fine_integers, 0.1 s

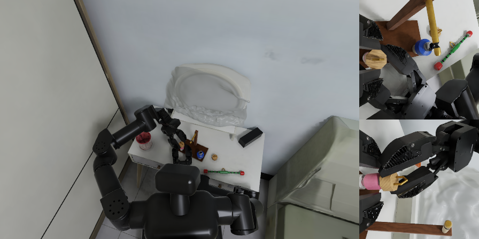R 428 -15 47, 100 3 -4, 2 -100 0, 42. L 424 -15 76, -39 -48 -78, -75 66 -3, 32. Camera -157 -5 1175, 57 0 -82, -3 -100 -2
42796,-1531,4667,-22509,-257,-21642,4195,42422,-1467,7562,10215,-22947,3956,3155

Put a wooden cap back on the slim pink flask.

42577,-1571,4263,-22627,-334,-21595,4218,42422,-1467,7562,10215,-22947,3955,0
